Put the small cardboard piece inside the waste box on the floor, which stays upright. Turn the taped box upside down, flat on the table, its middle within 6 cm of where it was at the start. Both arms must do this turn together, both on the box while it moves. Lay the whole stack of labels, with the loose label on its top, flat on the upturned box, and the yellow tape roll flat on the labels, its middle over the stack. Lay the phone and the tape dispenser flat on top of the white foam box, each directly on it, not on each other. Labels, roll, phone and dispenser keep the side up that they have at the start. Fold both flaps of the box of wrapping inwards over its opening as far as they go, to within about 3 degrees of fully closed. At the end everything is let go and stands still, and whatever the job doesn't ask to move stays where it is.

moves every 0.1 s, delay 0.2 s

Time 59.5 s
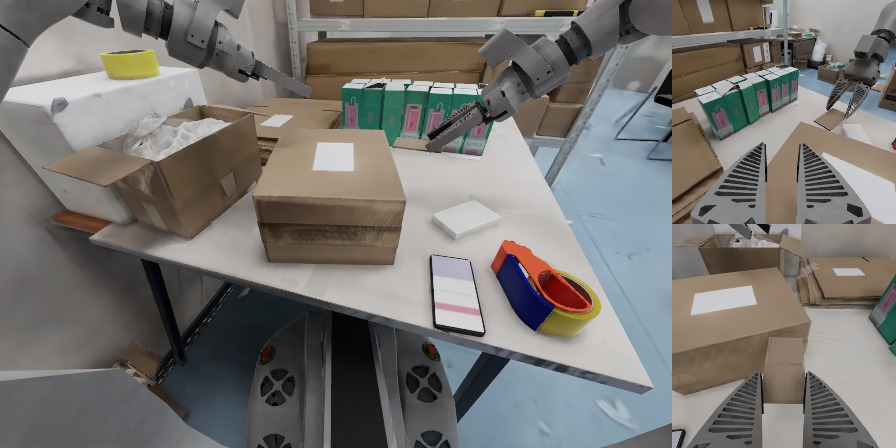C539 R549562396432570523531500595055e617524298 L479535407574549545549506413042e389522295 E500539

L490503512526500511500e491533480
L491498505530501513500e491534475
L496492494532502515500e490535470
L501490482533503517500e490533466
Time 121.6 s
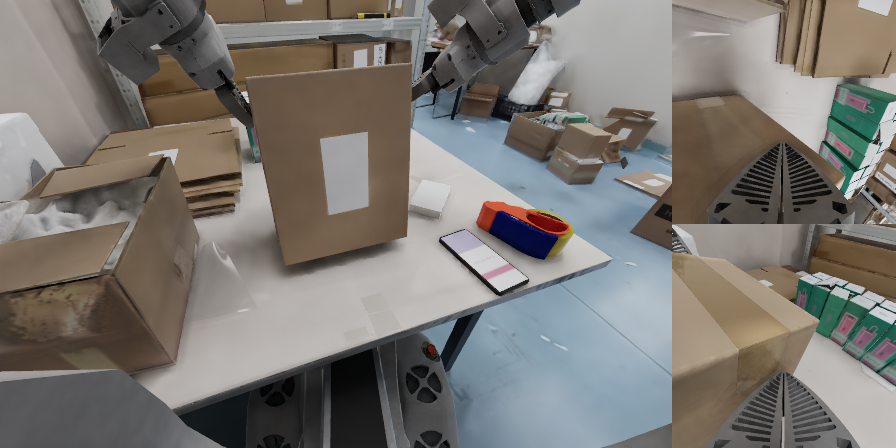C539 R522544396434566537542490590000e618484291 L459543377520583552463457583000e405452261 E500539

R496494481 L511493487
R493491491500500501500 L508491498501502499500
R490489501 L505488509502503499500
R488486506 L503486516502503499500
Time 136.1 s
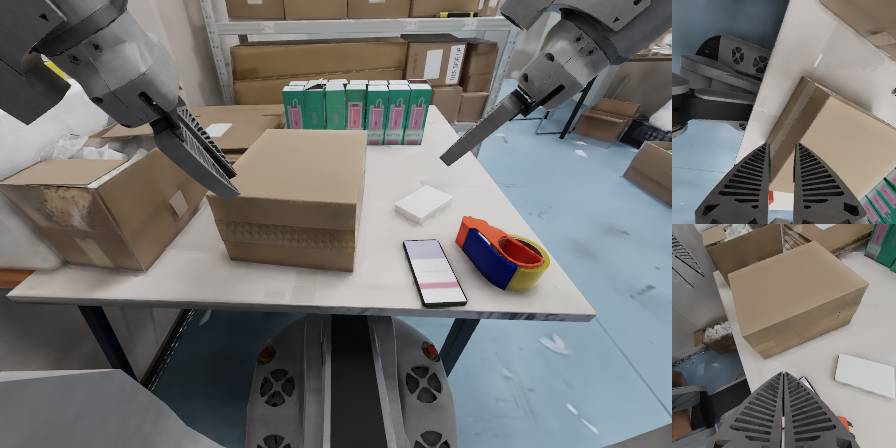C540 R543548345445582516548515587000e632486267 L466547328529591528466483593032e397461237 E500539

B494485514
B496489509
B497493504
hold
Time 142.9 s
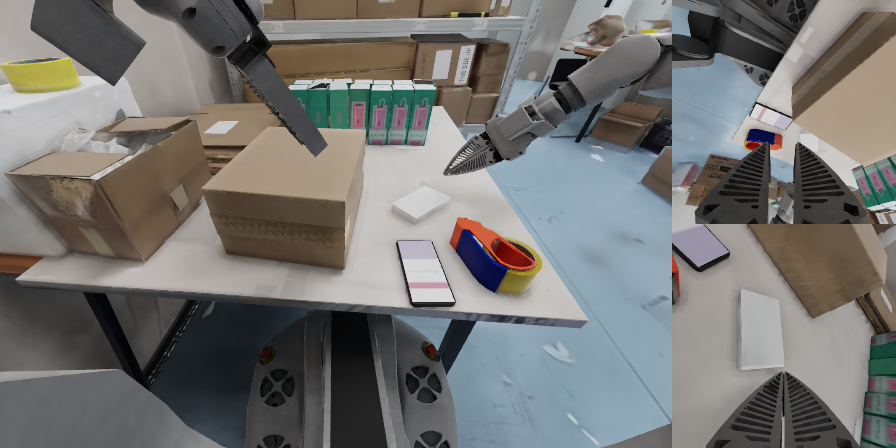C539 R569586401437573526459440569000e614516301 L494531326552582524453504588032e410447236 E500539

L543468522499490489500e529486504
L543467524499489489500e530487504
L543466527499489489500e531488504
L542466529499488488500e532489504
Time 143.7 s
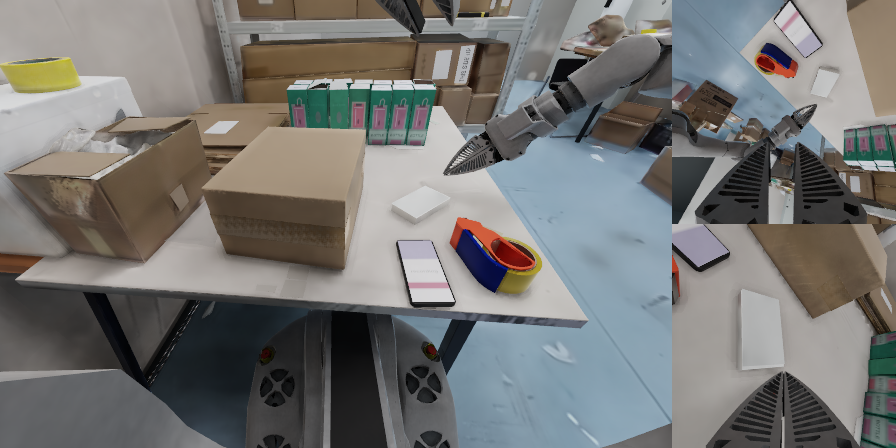C539 R569586401437573526459440569000e614516301 L530503343568562539434528570032e432437239 E500539

L533473533498486490500e533497506
L531476532497486490500e533498506
L528480531496486490500e533500506
L525484530496486491500e533501506
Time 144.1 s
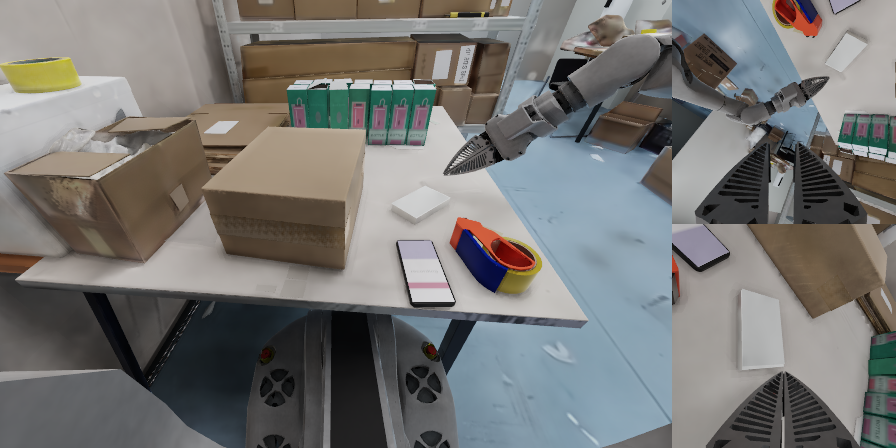C539 R569586401437573526459440569000e614516301 L544489356569552551428542555032e445435241 E500539

L524488527496487492500e531502506
L522493525495487492500e530504506
L520497523494487492500e529505506
L518501520494488493500e528506505
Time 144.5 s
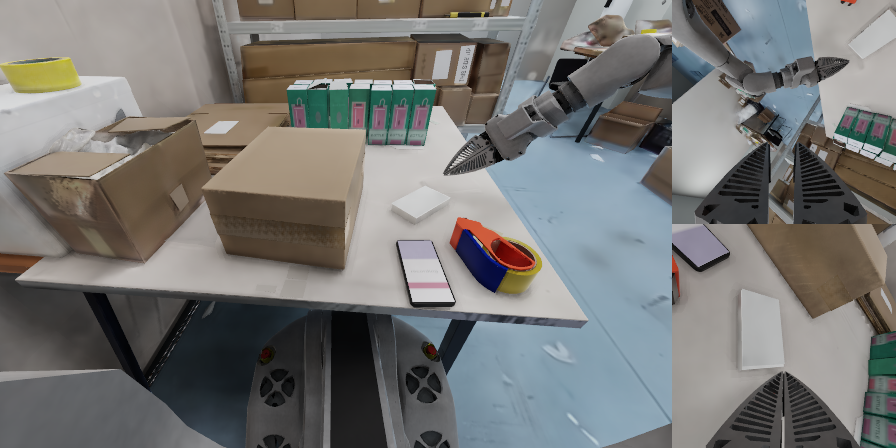C539 R569586401437573526459440569000e614516301 L555482367565545561426555538032e457436243 E500539

L517504517493489493500e526506505
L516507514493490494500e524507505
L514509512493491495500e522507504
L513511510494491495500e520507504
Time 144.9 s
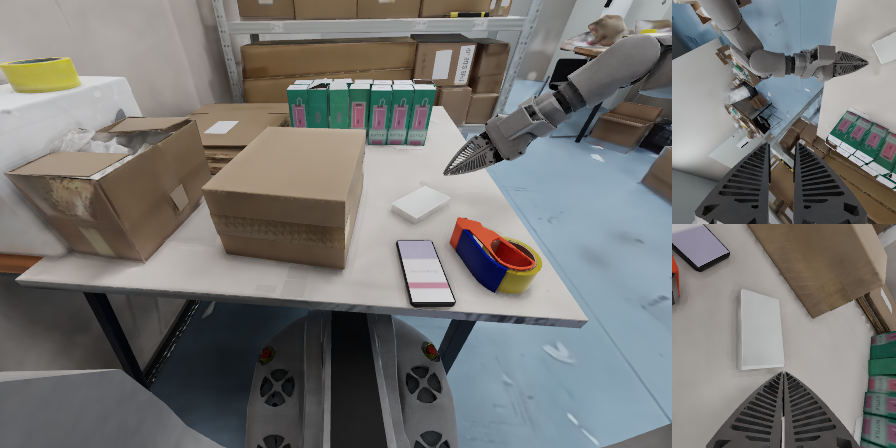C539 R569586401437573526459440569000e614516301 L562481374560544567428567520032e468438244 E500539

L512512508494492496500e518507503
L510513506494493497500e516507503
L508512504494494497500e514506503
L507512502495495497500e511505502
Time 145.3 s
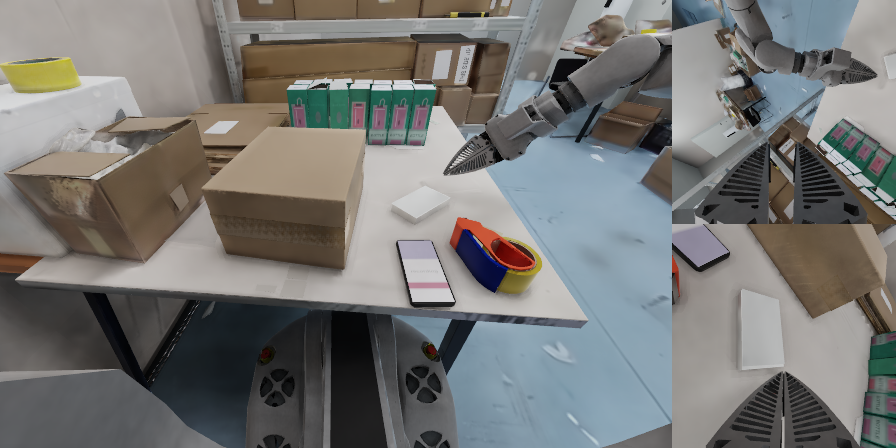C539 R569586401437573526459440569000e614516301 L567484377555546570432573507032e474440245 E500539

L506510502496497498500e509504502
L504508501497498499500e507503502
L502506501e504502501
L501504501e502501501
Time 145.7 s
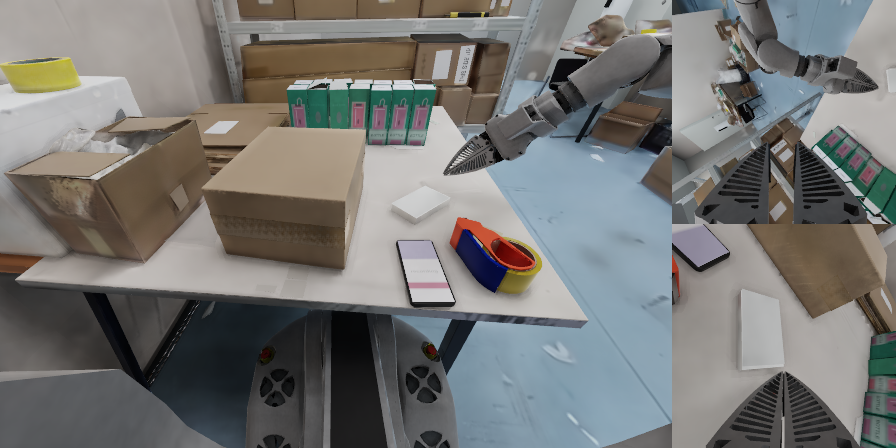C539 R569586401437573526459440569000e614516301 L570488378553548570435576497032e479442246 E500539

L500502501
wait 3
L500501502499499499500e501500501
L501502506497497495500e500500505
L502503512495495491500e499500511
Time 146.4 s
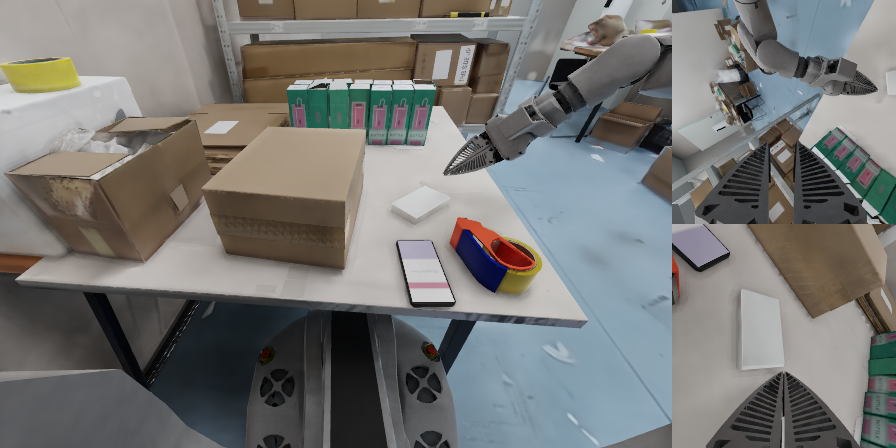C539 R569586401437573526459440569000e614516301 L570489378552549570435576495032e480443247 E500539

L502506518492492486500e498501517
L500510524489489483500e497501522
L494516530487487481500e496503527
L488525535484484480500e495504531
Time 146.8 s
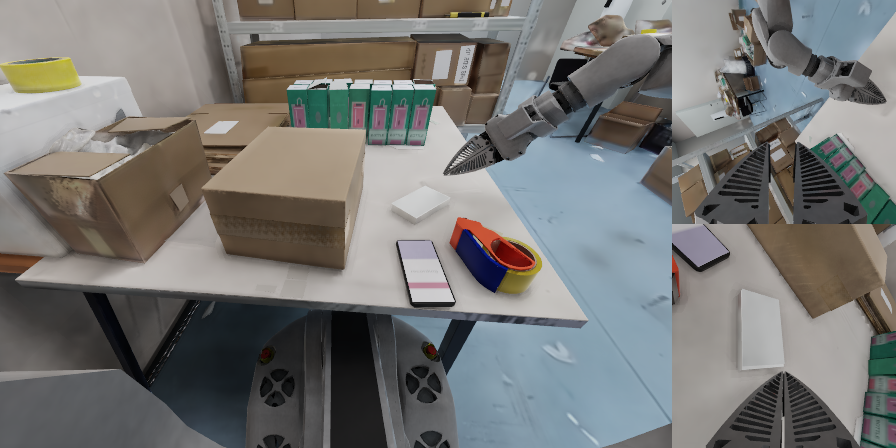C539 R569586401437573526459440569000e614516301 L570490384553547570448584483032e480443251 E500539

L481537537481481479500e495506534
L475550535479478480500e495508536
L468565530477476482500e494510536
L463577521475475484500e494512537
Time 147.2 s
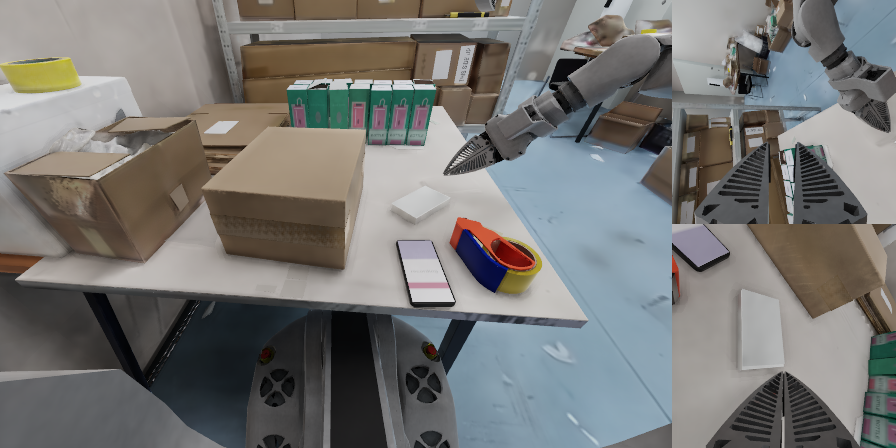C539 R569586401437573526459440569000e614516302 L565501397550549572482587454032e478445263 E500539

L462587510473475486500e494514537
L463593497472476489500e494516536
L465596484471477492500e494517535
L468594471471478494500e495518532
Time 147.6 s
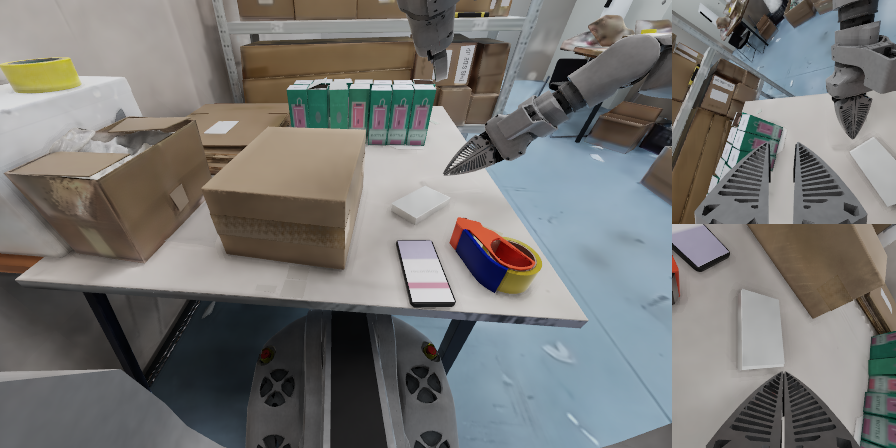C539 R569586401437573526459440569000e614516302 L550532404537564567521565427032e476450277 E500539

L473587461473481496500e495518529
L479576455475484497500e495517525
L484563455477487498500e496515521
L489549459481490499500e497513517
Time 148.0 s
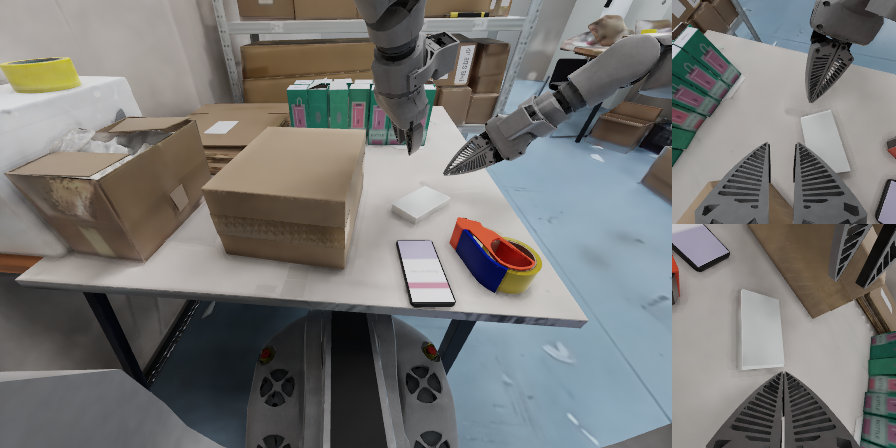C539 R569586401437573526459440569000e614516302 L538567391526584548549531418032e474456288 E500539

L493534468486493499500e497510513
L496519480492496499500e497506507
L499507492497498500500e499502503
L500503497
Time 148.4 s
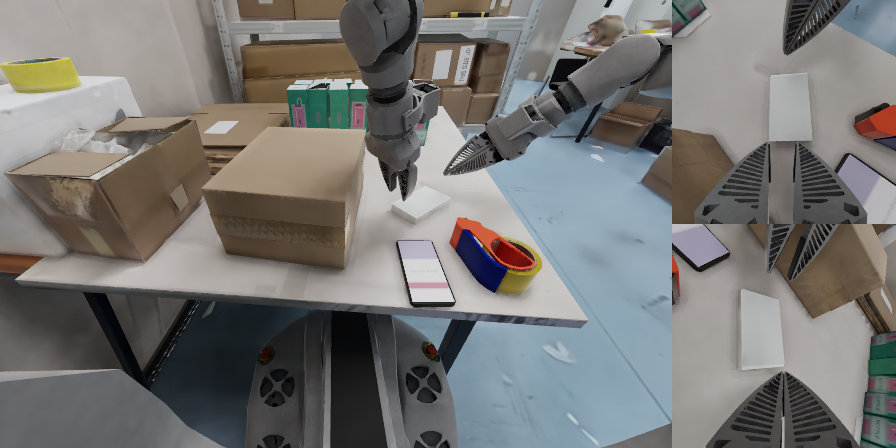C539 R569586401437573526459440569000e614516302 L534584377523592530559512420032e473461294 E500539

hold
hold
hold
hold
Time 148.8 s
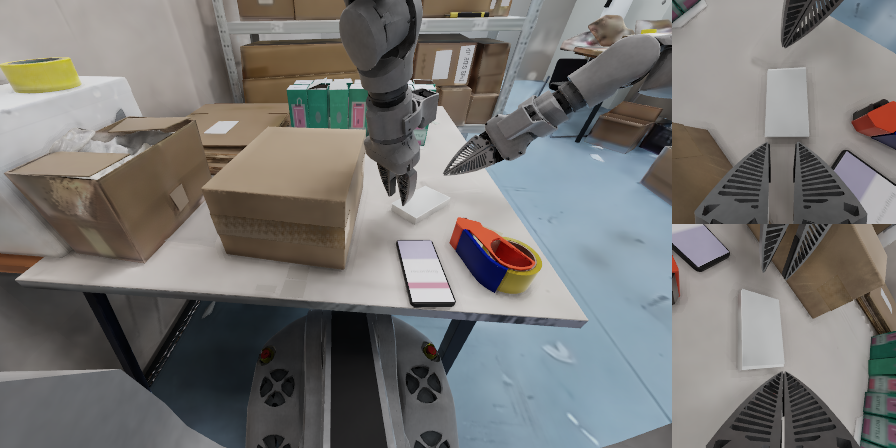C539 R569586401437573526459440569000e614516302 L534586375523593528560509421032e473461295 E500539

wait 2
R500504501 L500503501
R500508502 L501507501
R499513501 L501512501
R498516500 L500514502
R498517499 L499517500
R499515499 L499514500
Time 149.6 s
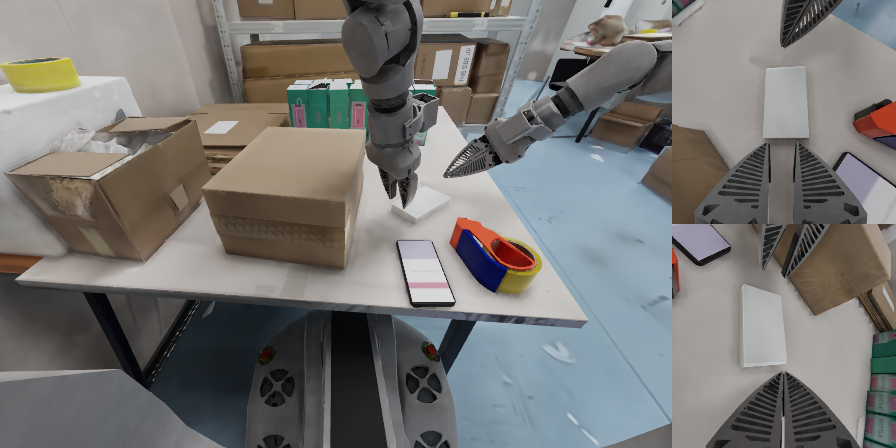C539 R569588402438573527459440569000e613518302 L535589376523593528560509421032e473463296 E500539

R499515499e497514502 L499514500e495507509
R498516499 L499515501e494508510
R503521497 L499517500
R501519499 L500516500
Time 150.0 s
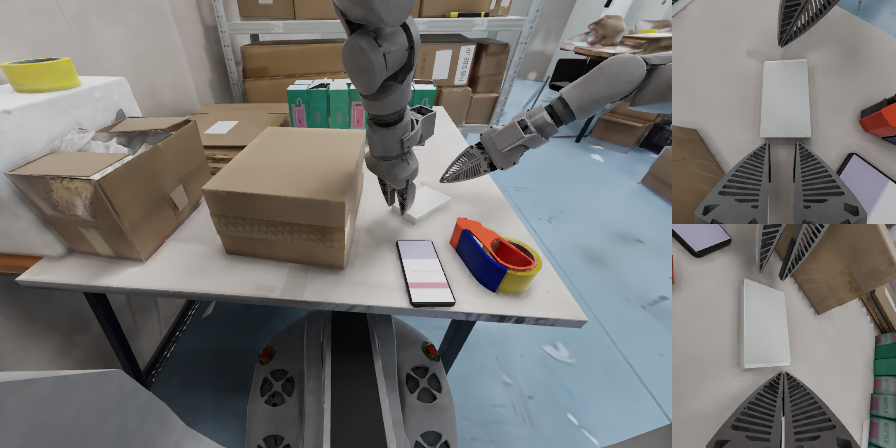C539 R568593402437573527459440568000e612522303 L534594376523593529561510421032e473465299 E500539

R499516499 L500513500
R498510499 L499508500
R498505499 L499504501
R496502498 L501502504
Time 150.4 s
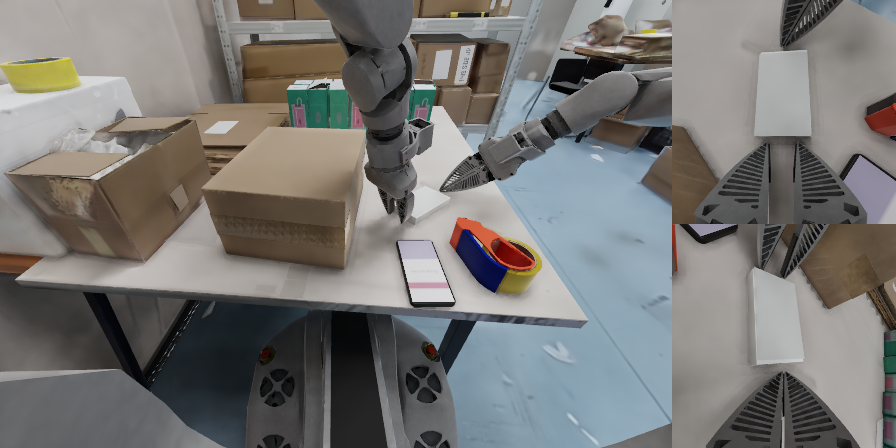C539 R569599402438573527459440569000e612526303 L535599375523593528561509421032e472468301 E500539

R494502495 L504501506
R494500496 L505500506
R493498497 L505501505
R495497497 L505498504e498505505
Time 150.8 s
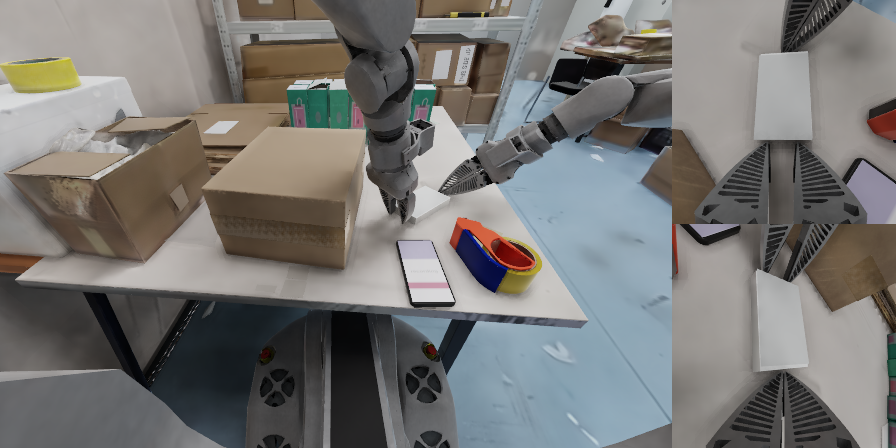C539 R567600400437573526459440569000e613524302 L536599377523593528561509421032e473469302 E500539

R495494496 L505495504e496503505
R494488497e505495495 L505489505
R492483497e505494495 L506483507
R493471497 L506467506
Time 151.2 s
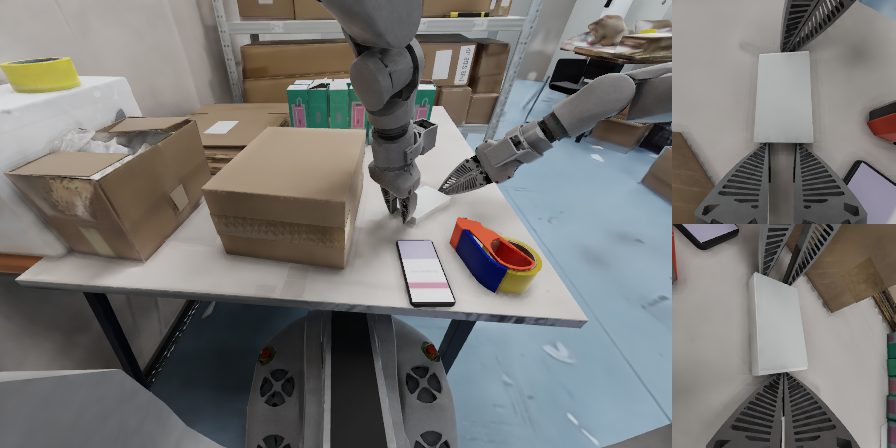C539 R567599400438574527459441569000e615519300 L536599377522594527560509421032e473470303 E500539

R492460497 L505454505
R491451499 L504447507502500498500
R491451498 L504447506502500498500
R489452498 L502448506502500498500
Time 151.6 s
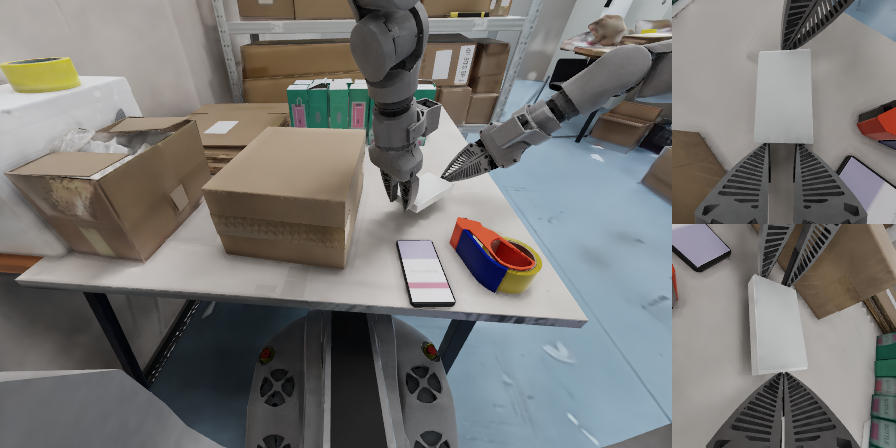C539 R566587399439574527459441570000e617514298 L535588377521594527560509421032e473466299 E500539

R487454498 L499448506502500498500
R483456497 L494450506502501498500e486484489
R479457496500500501500 L490452506502502498500e483484490
R474459495499501501500 L484455505502503497500
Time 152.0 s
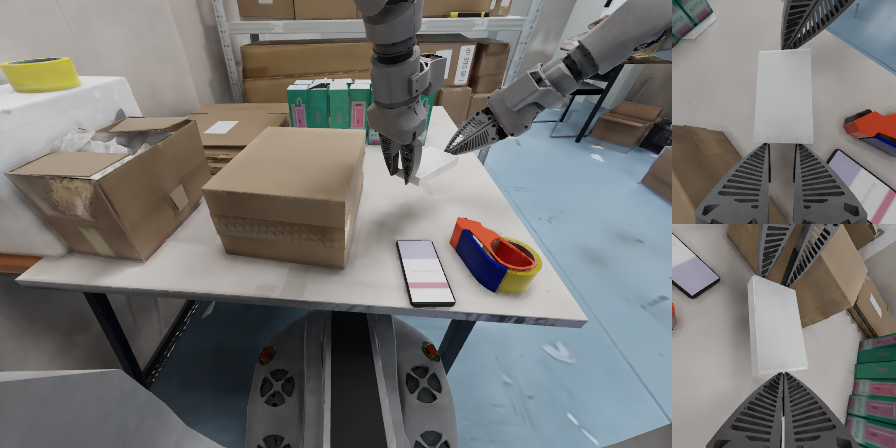C539 R565572399438574527459441570000e618507296 L534573376521594527560509421032e472460294 E500539

R471460495 L481456505502503497500
R468462494499500500500 L478458504502503498500
R467463493498501500500 L476459503502504498500
R467464492 L476459503502504498500
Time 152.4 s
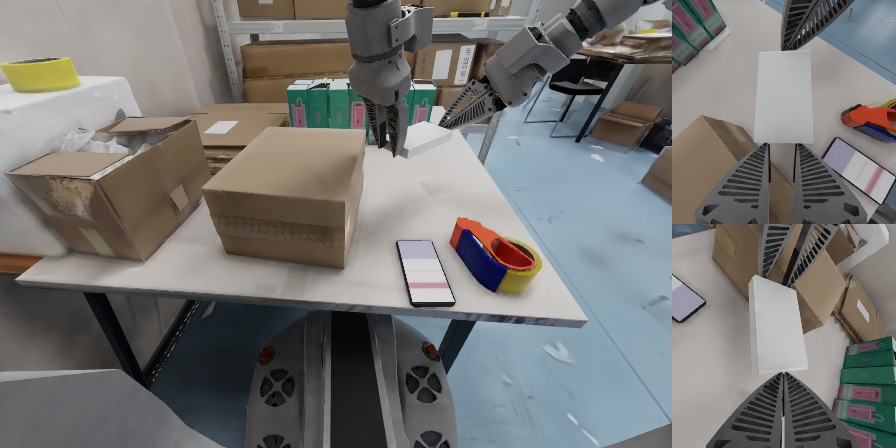C539 R558556398439574528461441571000e618498293 L526557377522594526558509419032e464454291 E500539

R467464492498500500500 L476459502501504498500e486486483
R477477494e492480499 L487473502501503498500e495490487
R488490497e496488499 L499486504502501499500
R494498498 L506494504
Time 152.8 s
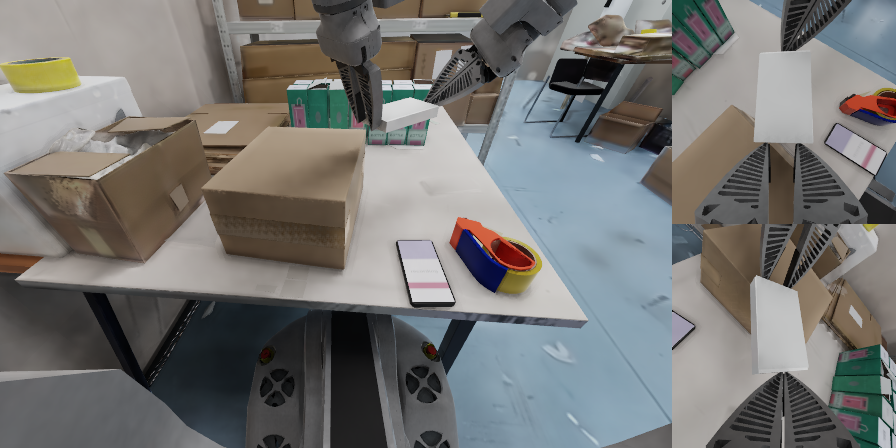C539 R546542396440575527463444574000e616489292 L514543376524594525554508416032e456449286 E500539

R494497498 L505495504
R493497497 L505495503
R493498497 L504496503
R493498497 L504496503
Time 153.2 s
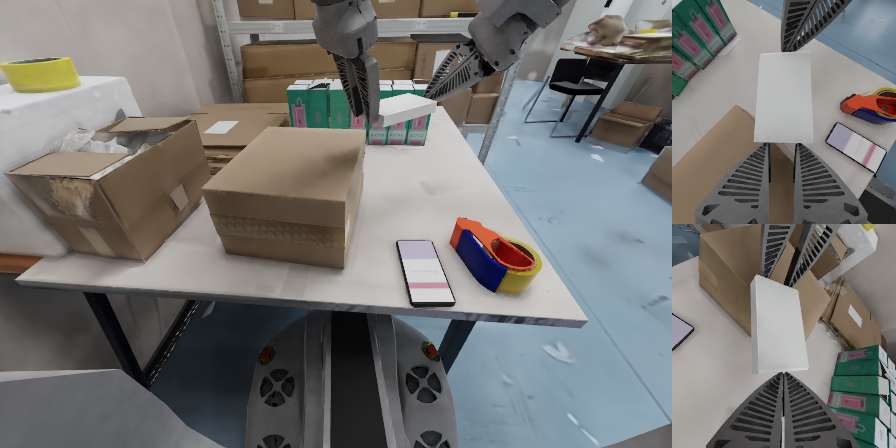C539 R546541397441576527463444574000e615487292 L513541376524594525554509416032e456448284 E500539

R493498497 L504496503
R489499496 L500497503502502498500
R485501495500499501500 L495499503502502498500
R481502495499500501500 L491499503502502499500
R481503495 L491499503501503499500
R481503495499500500500 L491499503501503499500
R481504495 L491500503501503498500
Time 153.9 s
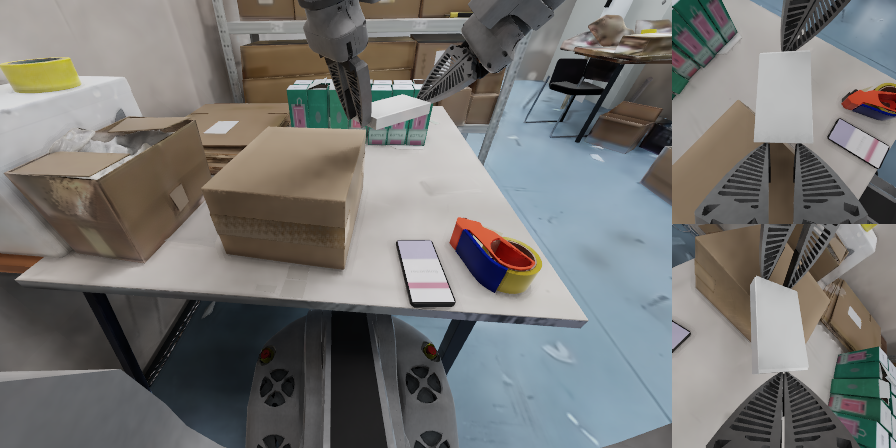C539 R542542396440575528464444574000e615486292 L509543376524594525553509415032e452448284 E500539

R482503495499500500500 L492499503502503498500
R482503494 L492499502502503498500e490497495
R482503494499500501500 L491499502502503499500e491497495
R482504494 L491498502502503499500
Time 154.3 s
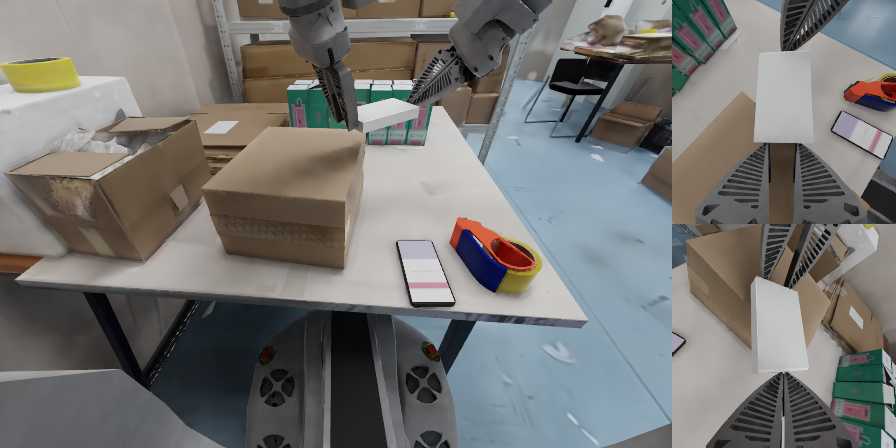C539 R537543395441576528464445576000e614484292 L504544376525594525551509414032e447447284 E500539

R481504495499500501500 L491499502501503499500
R481504495498501500500 L490499502501503498500
R481504494 L491500502501503498500
R482504494 L492500502501503499500
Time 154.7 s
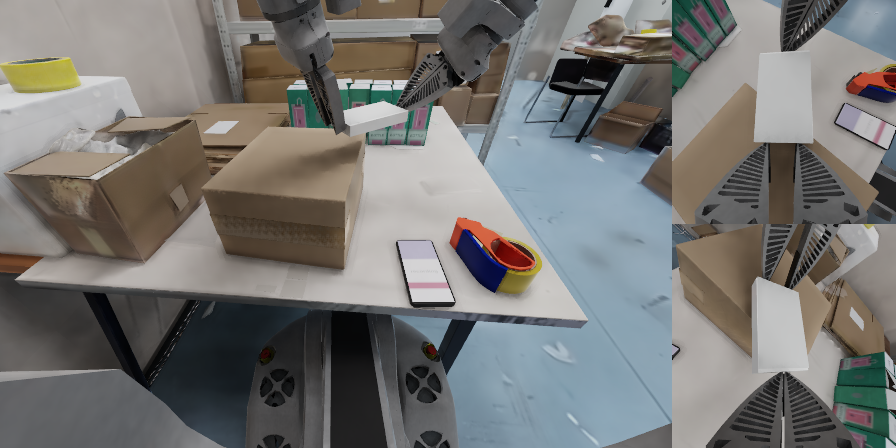C539 R532545395442576528466445577000e613482292 L498545376526593525548510413032e443447283 E500539

R482504494499500501500 L492500501501503499500
R482504494 L491500501501503499500
R481504494498500501500 L490500501501503498500
R481504494 L490500502501503499500
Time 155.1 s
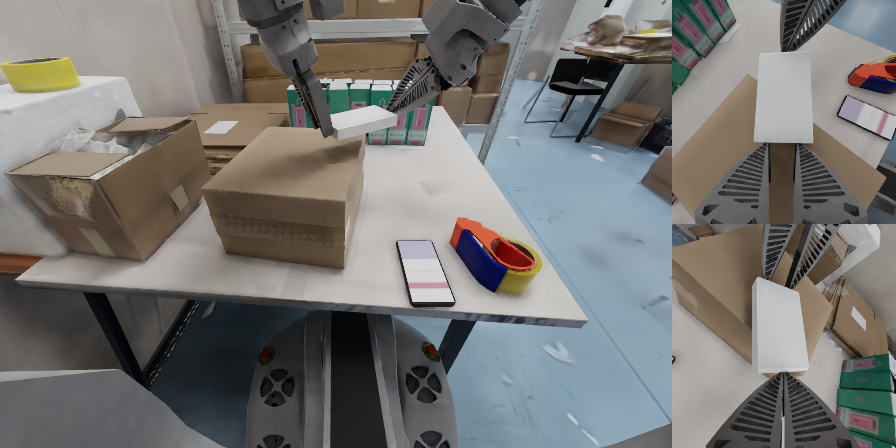C539 R527546394442577528467446578000e612480292 L493547376526593524546509412032e439447282 E500539

R481504495499500500500 L490500501501503499500
R481504494 L490501501501503499500
R482502495499500501500 L492500501501503499500
R482502495 L492501501501503499500
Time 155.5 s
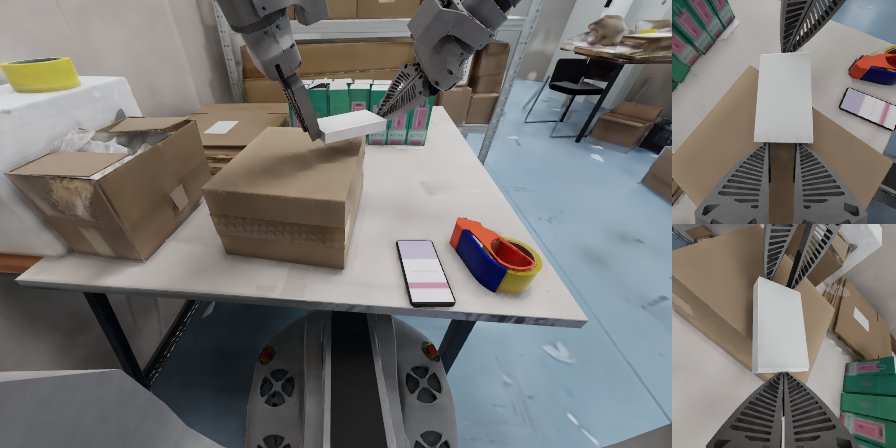C539 R522548393443577528468448579000e610479293 L488548376527593523544509411033e435448282 E500539

R482504495499500501500 L491502500501502499500
R481506494 L490503500501502499500
R481506495 L490503500501503499500
R481507495499500500500 L490503500501503499500
